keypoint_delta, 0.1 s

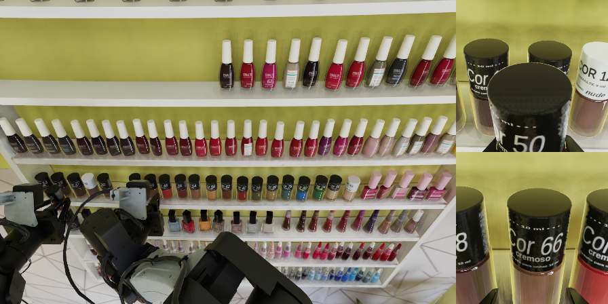R -197 481 413, 2 16 99, 100 -1 -2, 33. L -389 455 379, 3 18 98, 100 -2 -3, 28. Camera 505, -1 63 77, 100 1 0

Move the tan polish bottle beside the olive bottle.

R501501517504500499495500500 L500500500489500500511499499
